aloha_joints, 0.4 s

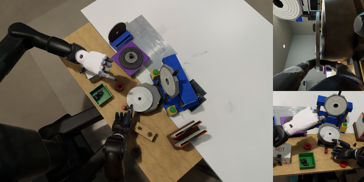R joints -40 -30 50 -16 135 -13 -61, 461 -26 85, 82 57 -1, -1 0 -100, 5, tips -19 91 179, -20 119 188, -27 87 128, -44 92 126, -64 97 121. L joints -51 51 -60 -7 38 -5 35, 444 64 243, 47 -75 -47, 4 -51 86, 22, tips -2 104 163, -4 151 168, 13 111 115, 30 104 112, 46 110 111. Camera 399 -187 917, 13 24 -96, 85 -52 -1
[-0.898, 0.894, -1.055, -0.120, 0.667, -0.088, 0.614, 0.24, -0.002, 0.104, 0.163, -0.004, 0.151, 0.168, 0.013, 0.111, 0.115, 0.030, 0.104, 0.112, 0.046, 0.110, 0.111, -0.691, -0.520, 0.876, -0.282, 2.349, -0.232, -1.060, 0.05, -0.019, 0.091, 0.179, -0.020, 0.119, 0.188, -0.027, 0.087, 0.128, -0.044, 0.092, 0.126, -0.064, 0.097, 0.121]

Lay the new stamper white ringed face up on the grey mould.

[-0.902, 0.896, -1.061, -0.120, 0.665, -0.085, 0.618, 0.31, -0.002, 0.105, 0.163, -0.004, 0.151, 0.168, 0.013, 0.111, 0.115, 0.030, 0.104, 0.112, 0.046, 0.110, 0.111, -0.687, -0.518, 0.880, -0.275, 2.346, -0.224, -1.045, 0.00, -0.019, 0.091, 0.179, -0.020, 0.120, 0.189, -0.027, 0.087, 0.128, -0.044, 0.092, 0.126, -0.064, 0.097, 0.121]
